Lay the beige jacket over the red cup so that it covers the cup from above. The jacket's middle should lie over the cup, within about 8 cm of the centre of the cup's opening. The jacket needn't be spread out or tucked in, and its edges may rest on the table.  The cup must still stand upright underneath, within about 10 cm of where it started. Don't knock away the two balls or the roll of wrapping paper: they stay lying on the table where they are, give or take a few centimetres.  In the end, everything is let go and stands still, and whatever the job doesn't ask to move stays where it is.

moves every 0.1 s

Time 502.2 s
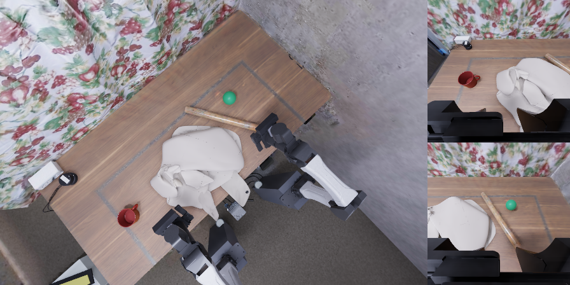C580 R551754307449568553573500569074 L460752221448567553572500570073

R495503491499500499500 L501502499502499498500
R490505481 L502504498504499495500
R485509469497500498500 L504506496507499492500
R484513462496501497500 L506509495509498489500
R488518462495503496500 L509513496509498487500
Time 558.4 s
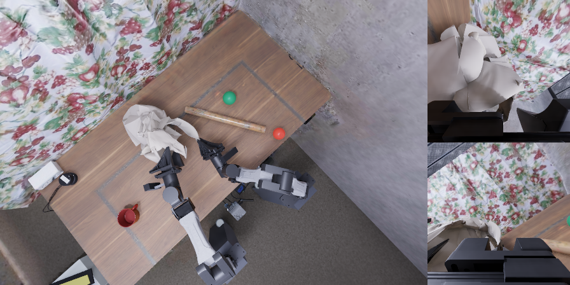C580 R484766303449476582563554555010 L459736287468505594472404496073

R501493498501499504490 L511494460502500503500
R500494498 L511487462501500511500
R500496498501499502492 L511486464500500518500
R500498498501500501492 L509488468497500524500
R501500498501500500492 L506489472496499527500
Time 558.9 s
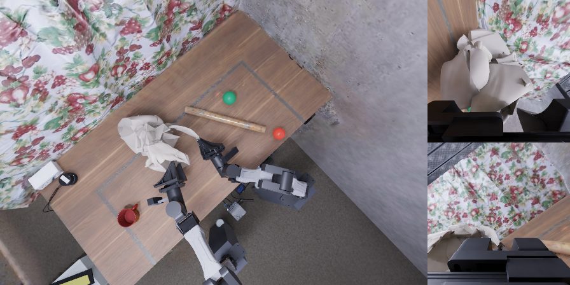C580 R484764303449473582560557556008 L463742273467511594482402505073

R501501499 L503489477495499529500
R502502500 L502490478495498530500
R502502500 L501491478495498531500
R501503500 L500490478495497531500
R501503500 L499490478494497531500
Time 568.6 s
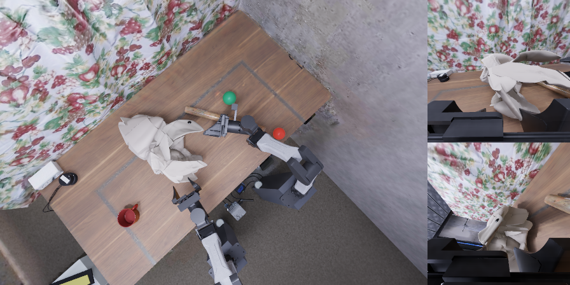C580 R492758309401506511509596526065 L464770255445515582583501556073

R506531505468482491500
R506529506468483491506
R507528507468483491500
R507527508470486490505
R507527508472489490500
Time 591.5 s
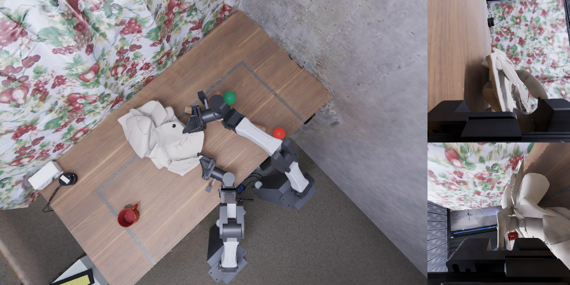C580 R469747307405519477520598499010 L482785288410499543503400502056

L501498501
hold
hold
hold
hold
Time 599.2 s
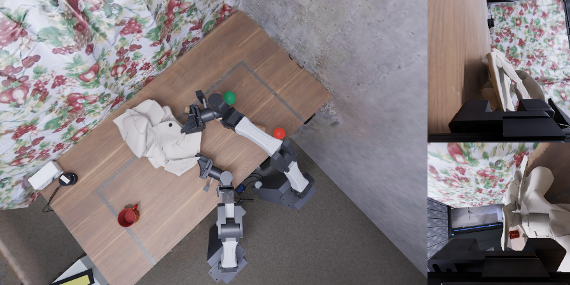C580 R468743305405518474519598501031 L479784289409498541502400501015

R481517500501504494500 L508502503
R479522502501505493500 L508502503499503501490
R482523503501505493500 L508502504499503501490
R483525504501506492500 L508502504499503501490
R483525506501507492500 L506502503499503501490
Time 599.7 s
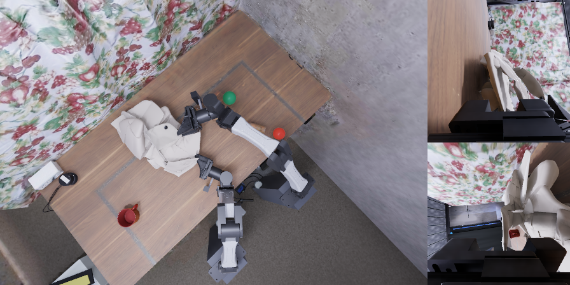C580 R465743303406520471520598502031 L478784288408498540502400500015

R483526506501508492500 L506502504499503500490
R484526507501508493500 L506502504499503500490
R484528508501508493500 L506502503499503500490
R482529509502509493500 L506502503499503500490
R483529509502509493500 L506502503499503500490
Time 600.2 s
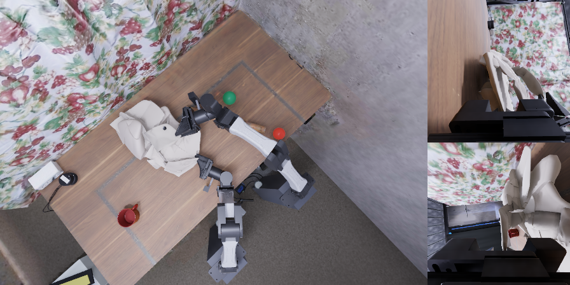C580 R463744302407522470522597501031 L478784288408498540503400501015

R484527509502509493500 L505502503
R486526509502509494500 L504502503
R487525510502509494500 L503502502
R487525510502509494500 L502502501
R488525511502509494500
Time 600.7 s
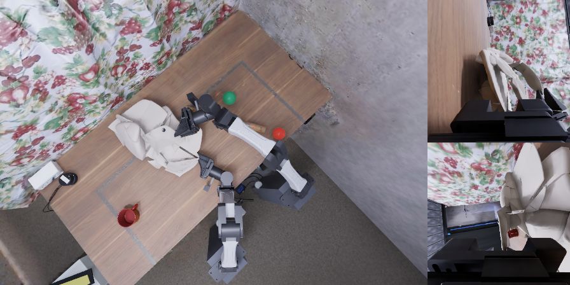C580 R462746302407523470524597501031 L480784290410498544503400501012

R489523511502509495468 L499501499
R492516511502508496468 L495502496499497500489
R495510510502507497481 L494502495500496500490
R496509508501505497490 L494501496500496500490
R497508506500504498491 L495501496500497500490
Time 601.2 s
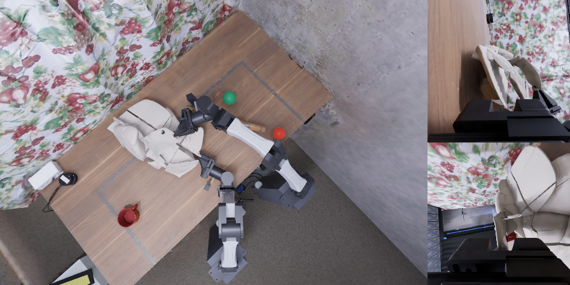C580 R460749303407526475526596502009 L481784290411498545503400501010

R498507504500503498491 L495501497
R499506503 L496501497
R499506501 L496501498
R500505500 L496501498
R500505499 L497501498
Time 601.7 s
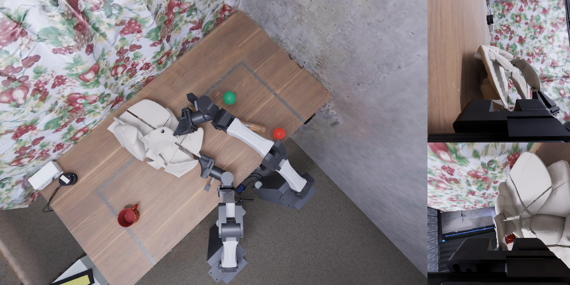C580 R459749304406527478527596503009 L481785290410498544503400501010

R500505499 L498501499
R500504499
R500503499
R500503499
R500503499
R500502499
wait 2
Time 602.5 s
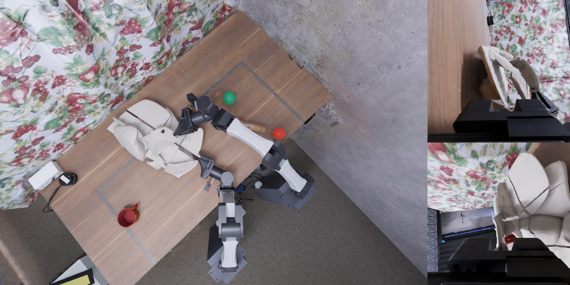C580 R459750305406527478528596502009 L480785289410498544503400501010

hold
hold
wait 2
L501500501500500500540
L501500501500500500540
L501500501500500500540
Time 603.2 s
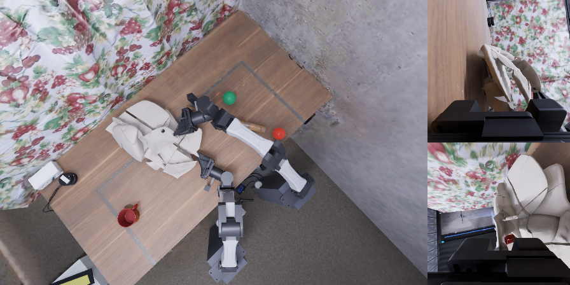C580 R459751305406528478528596502008 L480787289410499543503400504045

L501494501502501499538
R501498499 L501488502504501499519
R501498499 L501486502505501500511
R501498499 L501491502503501500500
R501498499 L501491502503501500500
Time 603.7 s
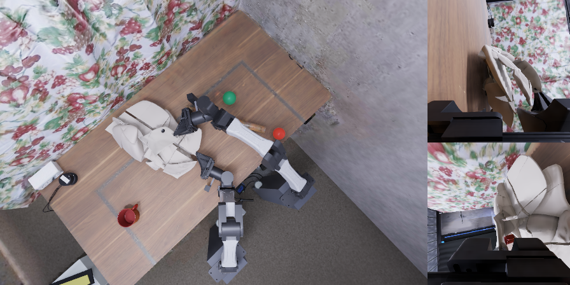C580 R459751305406528478528596502008 L480787289409499542503400504074

R501498499 L501491502503501500500
R501499499 L501492502503501500500
R501498499 L501492502503501500500
R501499499 L501492501503501500500
L500492501
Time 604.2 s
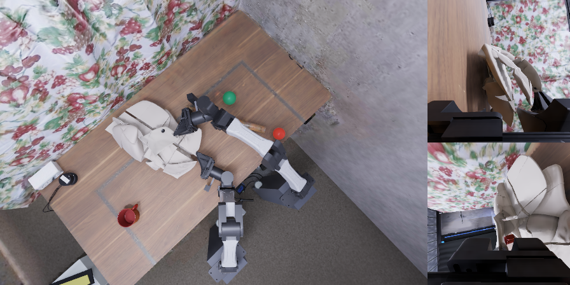C580 R459751305406528478528596502008 L480787289410499543503400504074

L500492501
L500493500
R501498499 L500494500
R500498499 L500496500
R500497499 L500498500
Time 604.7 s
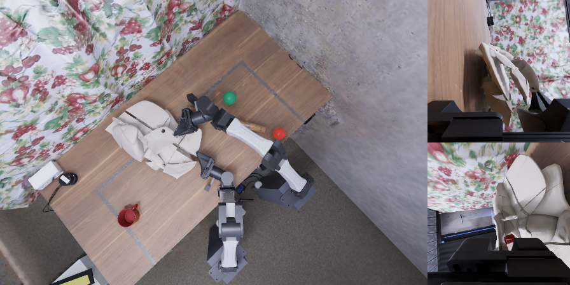C580 R459751305407528478528596502008 L480785289410498543503400502074

R500497499
R500497500
R500498500
R500498500
R500498499 L499500508500501499500
R500498500 L499499517500502499500
R500498500 L499500526499504499500
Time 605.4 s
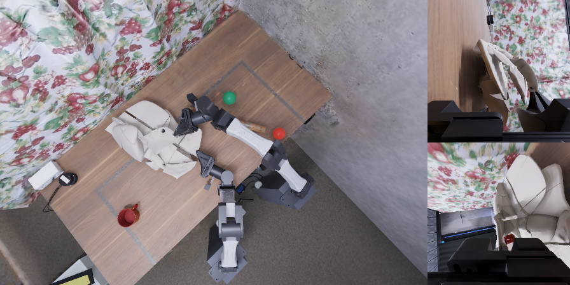C580 R459751305407528478528596502008 L481783292410497544503400499074

R500498500 L498504528497504499500
R500498500 L498513520495503499500
R500498500 L496521517492503499500
R500498500 L495527515491503499500
R500498500 L495528516491502499500
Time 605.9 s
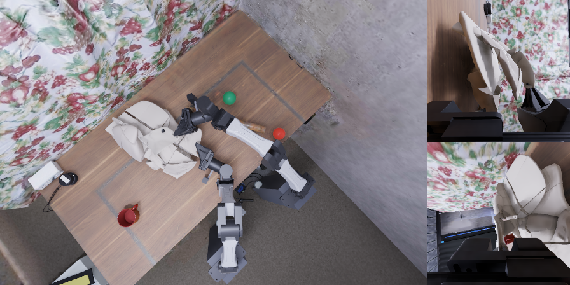C580 R459751305407528478528596502008 L480778300412496547502400495074

R500498500 L495528513491502499500
R500498500 L494527511492501500500
R500498500 L493527509492501500500
R500498500 L491526508493501500500
R500498500 L489525508493501500500
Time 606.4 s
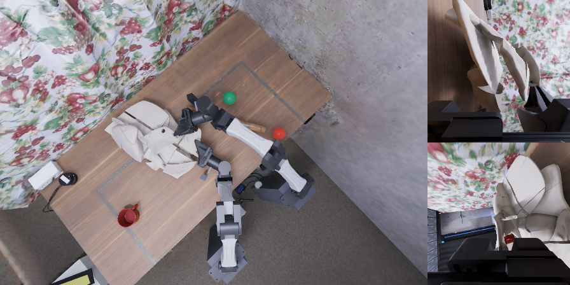C580 R459751305407528478528596502008 L479779303413497549501400497074

L490524506493500500500
R500498500 L491523505493500500500
R500498500 L493523503494499500500
R500498500 L494523502494499500500
L494522501494499500500
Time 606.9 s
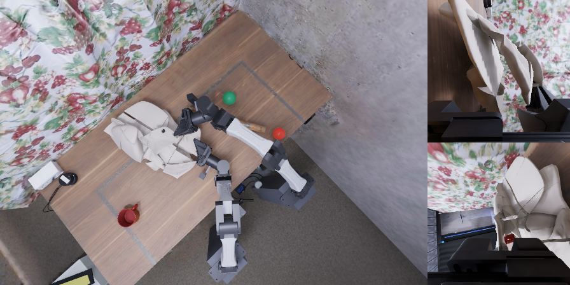C580 R459751305407528478528596502008 L478780305413497550501400498074

L494522501494499500500
L495520500494499500460
L498515500495499500460
L499507500497500500460
L499500499500499500461
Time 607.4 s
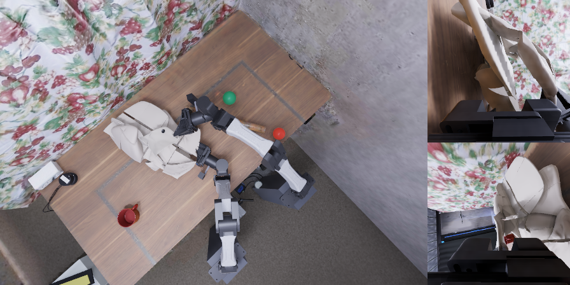C580 R459751304407528478528596502008 L477786305413501550501400504023

L499496499501499500475
L499497499501499500480
L499497499501499500480
L499497499501499500480
L499497499
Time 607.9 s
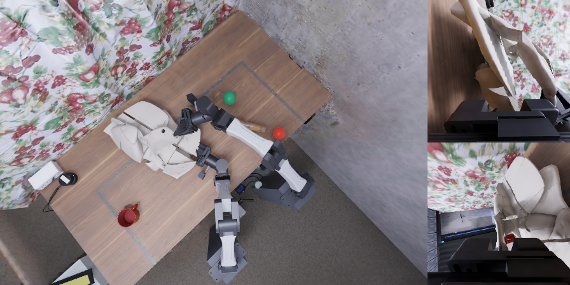C580 R459751304407528478528596502008 L477786305413501550501400504020

L499497499
L499497499
L499497499
L499497499
L499497499
L500497499
L500498500
L500497500
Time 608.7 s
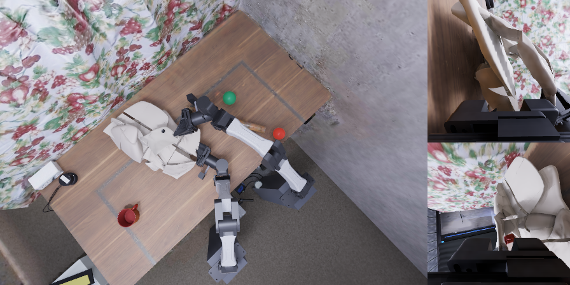C580 R459751304407528478528596502008 L477786305413501550501400503020

L500498500
L500498500
L500498500
L501498501
L501498501
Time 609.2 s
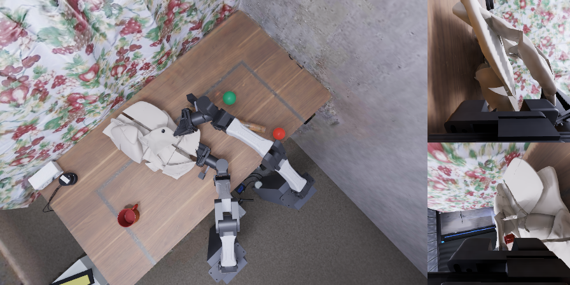C580 R459751304407528478528596502008 L477786304413501549501400504020

L501498501
L501498501
L501498501
R500499500500500500540 L501498501
R500499500500500500540 L501498501
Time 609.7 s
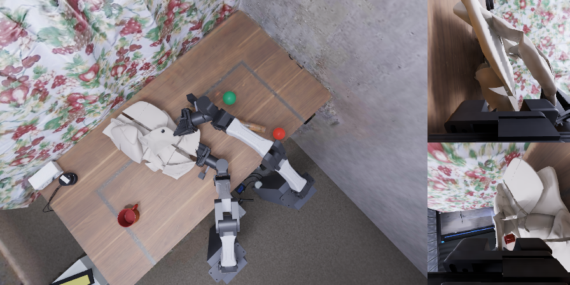C580 R459751304407528478528596502024 L477786304413501549501400503020

R500499500500500500540 L501498501
R500499500500500500539
R500499500500500500520
R500499500500500500511
hold
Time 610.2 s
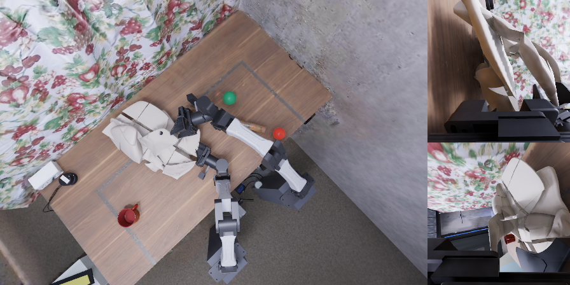C580 R459751304407528477529596502074 L477785305413501549501400503020

hold
hold
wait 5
R502495495502500500500 L507498497
R503490489503499499500 L514498494
R505490483505498498500 L520497491
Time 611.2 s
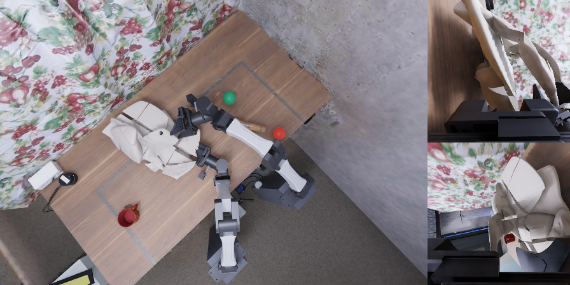C580 R459751303407529477529596502074 L477785304413500549501400503020

R506488479507497498500 L525496488
R508486478509497499500 L530495487
R509488479509498499500 L531494487
R509493487507499499500 L523495490
R508499490506500498500 L519494490
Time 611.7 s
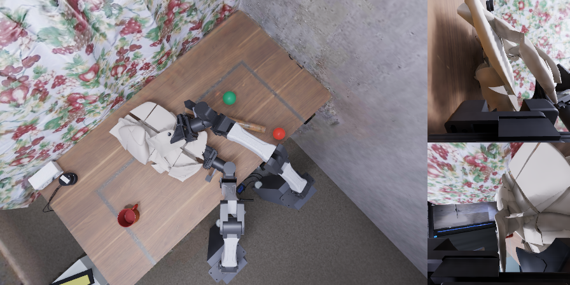C580 R460748295409532474530595510074 L485785301413501549501400504020

R507504492506500498500 L516494490
R507506491506500497500 L516493490
R506502492505500498500 L515493491
R505498492505500499500 L514493492
R506496493505501500500 L514493492
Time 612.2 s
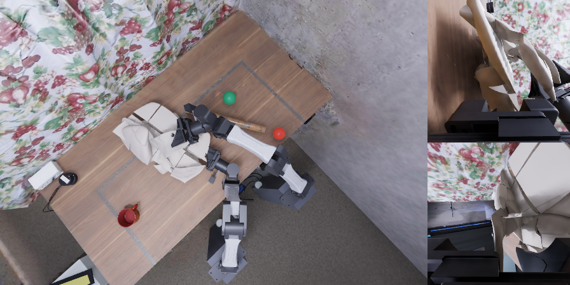C580 R461751292410535473533593514074 L489785299413501549501400504020

R506496493505501500500 L514493492
R506497493505501500500 L515493492
R505496493506500501500 L515493493
R504495496505500501500 L512493494
R503494498504501501500 L509493495
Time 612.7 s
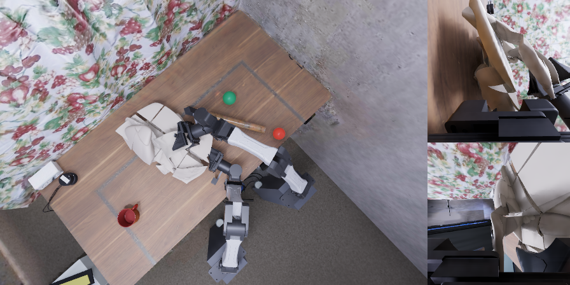C580 R462752289411537473534593516074 L492785298412501548501400504020

R503493500504501501500 L507493495
R503493501503501501500 L507493496
R503493500503501501500 L507493496
R503493500503501501500 L506493497
R503493500503501501500 L504494498
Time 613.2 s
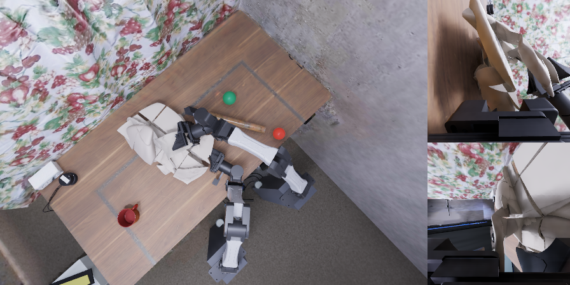C580 R462751289411537474534592518074 L493784297413501549501400504020

R503494500 L501495499
R502499500 L499496500
R500504500 L499497501
R500507500 L499498501
R499506500
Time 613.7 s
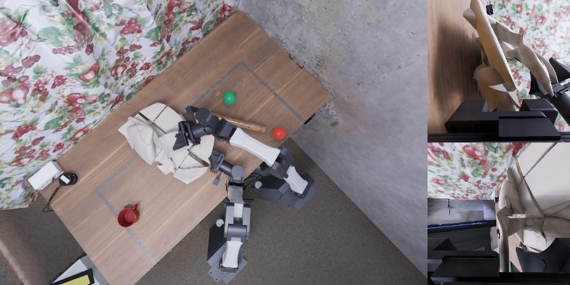C580 R463749289410537475533592519074 L494783297413500549502400503019

R499505500
R499503500
R499503500
R499503500
R499503500
R499502500
R499505502499500500490
R500507505499500500490
R500507504499500500460
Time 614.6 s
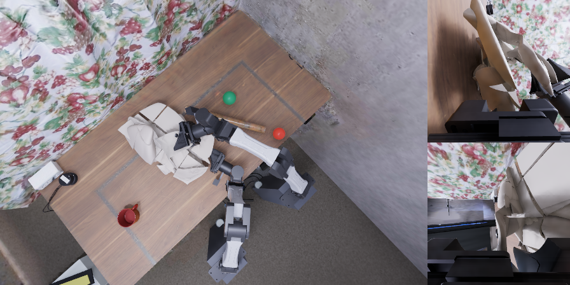C580 R463750289411538475534592519057 L494783297413500549502400503019

R500505504500500500460
R499504504500500501460
R499504505500500501468
R500505505500501500480
R500505505500501500481
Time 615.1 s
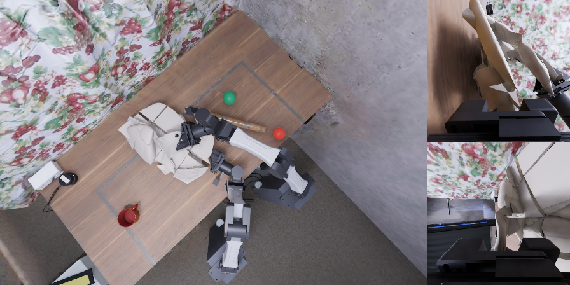C580 R463750289411537474533593519019 L494783297413500549502400503019

R500505504500501500481
R499505504500501499481
R504497503499501500490 L503497497497501501490
R509490502 L506495494494501503490
R516478502497501501490 L509491488489502505490
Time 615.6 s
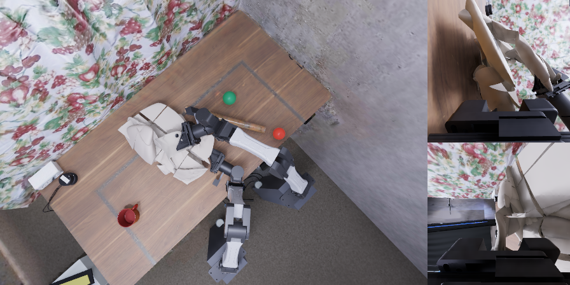C580 R463750289410536474532593519019 L494783297413500549502400504019

R523465501497501503490 L513488482485503507490
R529453499497501504490 L515485478482504508490
R533444498497501506490 L512483476481503510490
R528449498498500506490 L505487480484501508490
R528450497498499505490 L501491476482500509490
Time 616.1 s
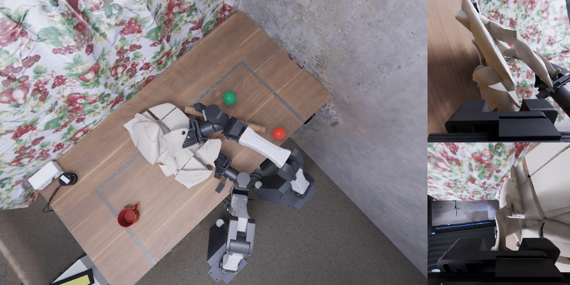C580 R471740290409533475530594514019 L501775291417502556512403520019

R529453496497499504490 L500496472479500510490
R524465495496499502490 L500502475481500509490
R527461494496499503490 L501500474480501510490
R531457494496499504490 L502499471478502511490
R534454495495499504490 L501499464474503512490
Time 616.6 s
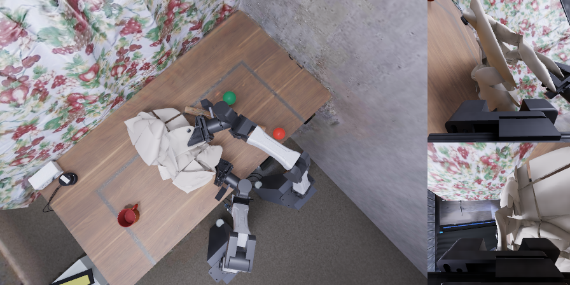C580 R478729290408529475527596510019 L502769281419504559524411539019

R536450495495499504490 L499497462474503513490
R536450494496498505490 L496500461473503514490
R535452495497499505490 L494506459471503515490
R534455496497499504490 L491508457470502515490
R534457496497499504490 L490505456471502515490
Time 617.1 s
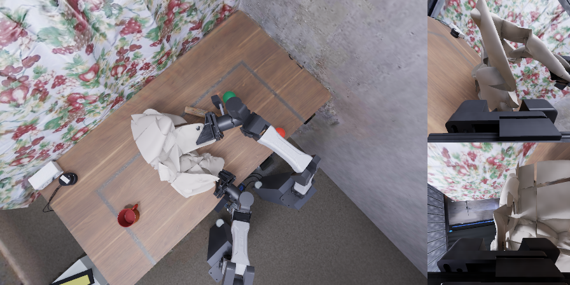C580 R487717289407525473525597503019 L503762268424508565541428556019

R534458495496499504490 L488501455472502515490
R535456493497499504490 L487498454473503515490
R535455492498499505490 L486496454473503515490
R534456492499499505490 L485494454473503515490
R532457492499498506490 L482494456473503515490
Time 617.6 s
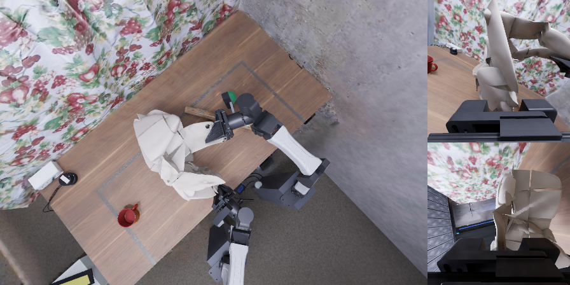C580 R496710289407524472527596492019 L501754252429512569557454568018

R530459493500498506490 L481495458473504514490
R528460493501498506490 L481495462473505514490
R527458493503498507490 L482493466473506514490
R525457493504498508490 L483492471473508514490
R523457493505498509490 L483494475473509513490
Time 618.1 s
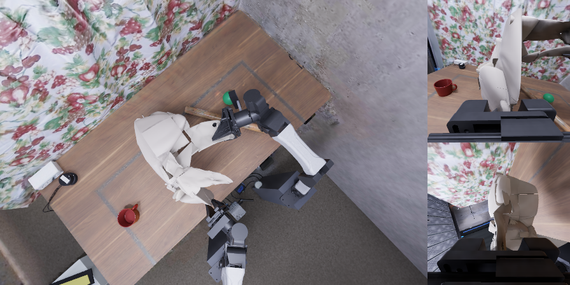C580 R502708291408526471532593481019 L493745237430517569566481572017

R521460493506497509490 L484500478473510513490
R519462493506497509490 L487505483473510511490
R517463492507497510490 L492511488475510509490
R514466491507496510490 L495513491476509508490
R513468490507496509490 L496516493478508506490
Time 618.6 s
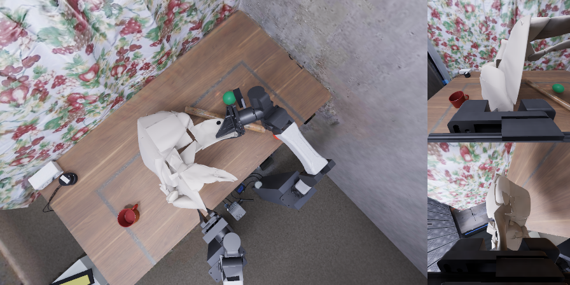C580 R505707293408527472534591477019 L487739231432519570572501570016

R512468489508495510490 L497517494479507505490
R511467489508495510490 L496516494481507504490
R510467489509495511490 L498517496483506503490
R510467489509494511490 L498517496484505503490
R510468489508494511490 L499517498484506503490
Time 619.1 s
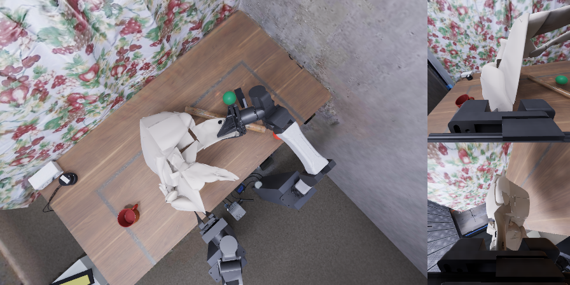C580 R506707293408529473535590475019 L484737228433522571574513566016

R510469489508494510490 L498516498483506502490
R508470488507494510490 L500517500485506501490
R507472486507493510490 L505517505488506499490
R505474477504490509490 L507511510493507499490
R504474474503489509490 L506507512496505499490
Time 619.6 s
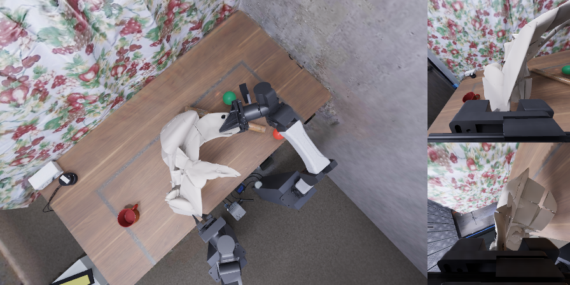C580 R508706298407528478533592478019 L482740224432528568574522564014

R504474474503489509490 L506507512496505499490
R504475475503489508490 L506508512496505499490
R504477476502490507490 L506507511496505499490
R505481477501490506490 L506508509497505499490
R504489479498490504490 L506507508497505499490
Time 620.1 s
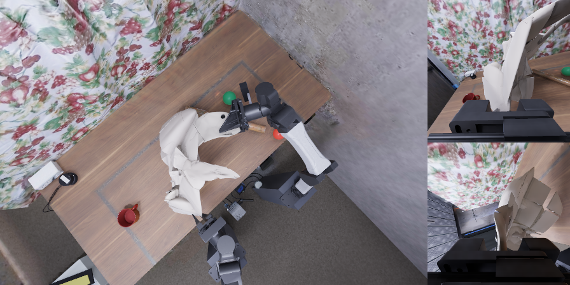C580 R508701297406525479529594484019 L482739225432528568574522564014

R505493481497491503490 L506509507497505499490
R505493482496491503490 L506508507497505499490
R505493482496491502490 L506507506497505499490
R506493482496491502490 L506507506497505499490
R506494483496492502490 L506507506498504499490
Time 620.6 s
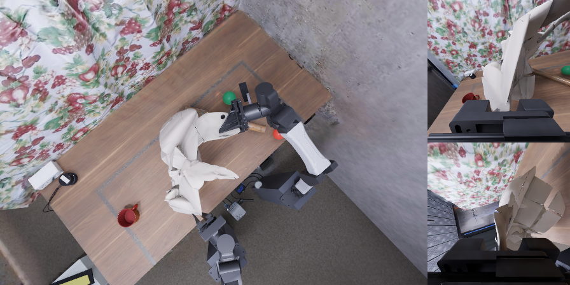C580 R508701296406525478529595484019 L482739225433529568574522564014

R506494483496492502490 L505506505498504499490
R506494483496492502490 L505506505498504499490
R506494483496492502490 L505506505498504499490
R506494483496492502490 L505506505498504499490
R506494483496492502490 L505505504498504499490
R506494483496492502490 L505505504498504499490
R506494484496492502490 L505505504498504499490
R506494484496492502490 L505505504498504499490
R506494484496492502490 L505505504498504499490
R506494484496492502490 L505505504498504499490
R506494484496492502490 L505505504498504499490
R506495484495492501490 L502502500495505500490
R506497484494493501490 L500499496493506501490
R507500484492493500490 L496495490488508503490
